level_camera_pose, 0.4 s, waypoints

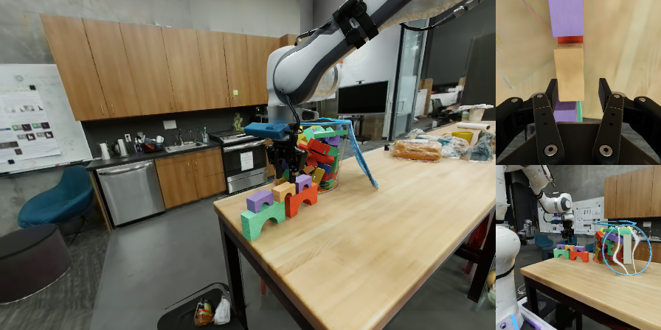R 96 219 551, -1 100 2, 60 2 -80, 51. Camera 364, -3 29 96, 100 9 0
R524555388499600502560502420051

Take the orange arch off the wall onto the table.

R522557393500600498562499422064
